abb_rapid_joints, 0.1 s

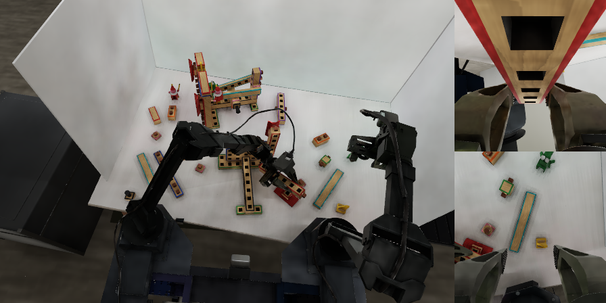R joints -21 -33 40 1 71 -4, 218 -362 267, 18 -7 -98, -30 -95 1, 55. L joints -48 38 10 -76 56 139, 198 -182 91, -45 -70 -56, 78 -61 15, 31. Camera -197 31 996, 50 3 -87, 7 -100 1
T_ROB_R: MoveAbsJ [-21.0,-33.0,39.8,1.0,70.7,-4.2], vmax, fine, tool0;
T_ROB_R: g_MoveTo 54.7;
T_ROB_L: MoveAbsJ [-47.6,37.8,9.8,-75.6,56.4,138.7], vmax, fine, tool0;
T_ROB_L: g_MoveTo 31.5;

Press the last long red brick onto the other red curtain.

T_ROB_R: g_MoveTo 55.7;
T_ROB_L: MoveAbsJ [-47.4,37.6,9.7,-75.3,56.7,138.0], vmax, fine, tool0;
T_ROB_L: g_MoveTo 0.0;
